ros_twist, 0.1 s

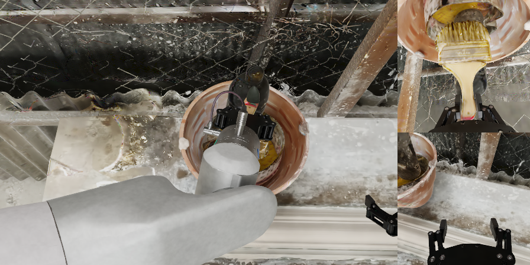R 462 -326 199, 79 20 -58, 26 -97 1, 71. L 582 -82 275, 68 -21 -70, 28 96 -2, 24. Camera 298 -3 856, 40 0 -92, 0 -100 0

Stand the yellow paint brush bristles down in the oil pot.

right_twist: {linear: {x: 0.000, y: 0.000, z: 0.000}, angular: {x: 0.00, y: 0.00, z: 0.00}}
right_gripper: {position: 0.071}
left_twist: {linear: {x: -0.003, y: 0.007, z: -0.077}, angular: {x: 0.00, y: 0.00, z: 0.00}}
left_gripper: {position: 0.000}
